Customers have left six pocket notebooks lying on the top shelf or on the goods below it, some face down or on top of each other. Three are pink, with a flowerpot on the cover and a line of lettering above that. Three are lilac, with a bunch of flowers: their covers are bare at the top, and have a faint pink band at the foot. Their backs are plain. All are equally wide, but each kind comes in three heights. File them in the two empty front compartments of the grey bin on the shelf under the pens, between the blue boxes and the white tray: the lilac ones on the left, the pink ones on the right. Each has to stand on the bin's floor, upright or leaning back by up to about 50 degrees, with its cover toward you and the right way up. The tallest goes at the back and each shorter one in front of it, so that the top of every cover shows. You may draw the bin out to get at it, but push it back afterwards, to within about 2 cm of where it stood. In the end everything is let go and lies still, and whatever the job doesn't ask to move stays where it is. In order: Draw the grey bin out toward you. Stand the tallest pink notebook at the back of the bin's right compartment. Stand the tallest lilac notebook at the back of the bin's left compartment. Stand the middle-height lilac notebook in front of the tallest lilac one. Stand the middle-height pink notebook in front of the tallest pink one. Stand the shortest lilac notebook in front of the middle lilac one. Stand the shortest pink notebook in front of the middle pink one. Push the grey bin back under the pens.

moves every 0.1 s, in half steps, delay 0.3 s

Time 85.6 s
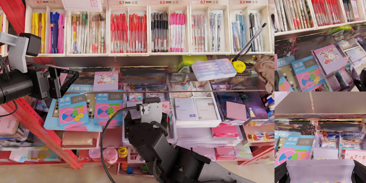C555 R503629322482539590598509515074 L452592328547550573588473462098

R491516512498520498500 L454536496495484520500
R499510510500516500500 L456532498497486518500
R496510510502514500500 L456530500499484518500
R492510508500512500500 L460528502499486516500
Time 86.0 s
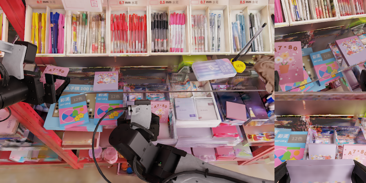C555 R501634323494541591600503505074 L444597328533557576594483472098

R492502508502508502500 L474518503501492510500
R494498508502506504500 L476512505503492510500
R496500506504504504500 L480510505504494508500
R494504506 L480510505504494508500
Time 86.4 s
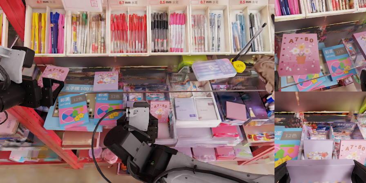C555 R501638323499542591600500501074 L438601328521560577598491480098

R494510506502504502500 L480510505502494508500
R498518504 L478512505502492506500
R500522504 L478512505502492506500
R500516502 L484512503502494504500
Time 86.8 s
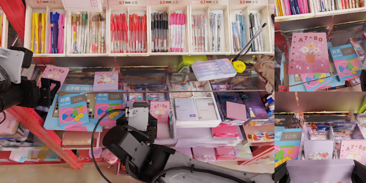C555 R501638324499541591600501500074 L436601328516561578598496483098

R498510504 L490508501
R498506504 L496508502
R498504504 L498506502
R500506504 L500506502
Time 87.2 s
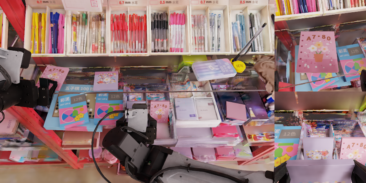C555 R501640324500542591600500500074 L433602329510562578599500487098

R500506502 L500506500
R500506502 L502504500
hold
L504498502
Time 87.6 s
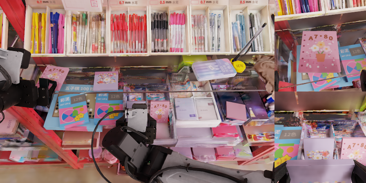C555 R501640324500541591600501500074 L432603329509561578599500488098

hold
hold
hold
hold
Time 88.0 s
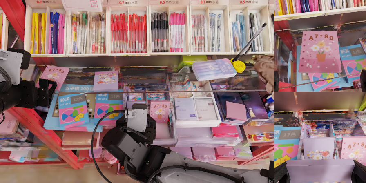C555 R501640324501541591600502499074 L432603329510561579599500488098

hold
hold
R496508500
R494516500
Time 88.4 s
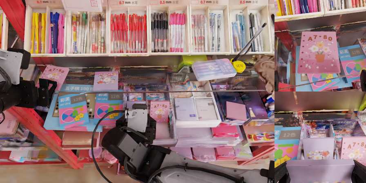C555 R501641324501541591600502498074 L433603329511560579599499487098

R494522502500498500500
R494522502
R492520506
R490518509502496504500
R491522518
R493526524
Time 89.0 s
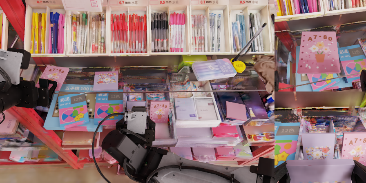C555 R500645324501542591600501499074 L433603329511560579599499487098

R492530532
R492532538
R486520547502494504500
R479508553502494506500
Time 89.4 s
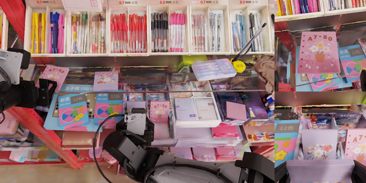C555 R500650327501541591600501498074 L433603329511560579599499487098

R476496543504494506500
R474490541504492506500
R470486541506492508500
R474488541504494508500
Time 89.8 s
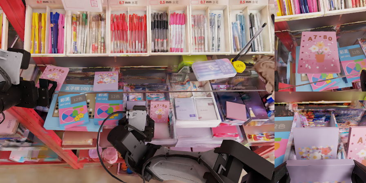C555 R502656333503542591600500497074 L433603329511560579599499487098

R478494533502494506500
R483496523502494504500
R485498517502494502500
R487500515500494502500
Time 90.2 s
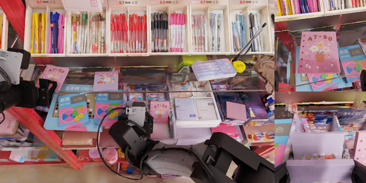C555 R501657336503541591600501497074 L433603329511560579599499487098

R491504516500494500500
R493506514498494500500
R491502512498494500500
R490500509498494502500
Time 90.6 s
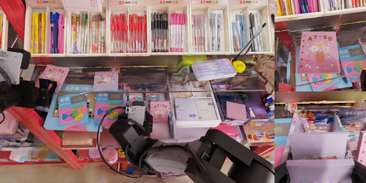C555 R501659338503541591600500497074 L433603329511560579599499487098

R490498507500494502500
R490498507500494502500
R490498507
R492500506
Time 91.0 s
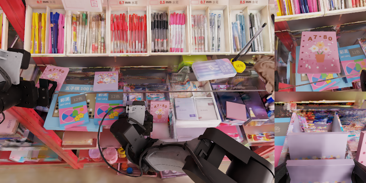C555 R501659338502541591600500497074 L433603329511560579599499487098

R494500506
R494498504
R496498502
hold
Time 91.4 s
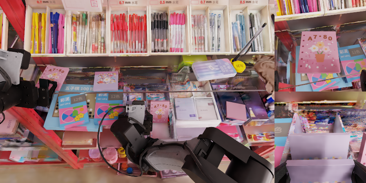C555 R500659339501541591600501499074 L433603329511561579599499487098

hold
R498498502500500500517
R498498502500500500517
R498498502500500500512
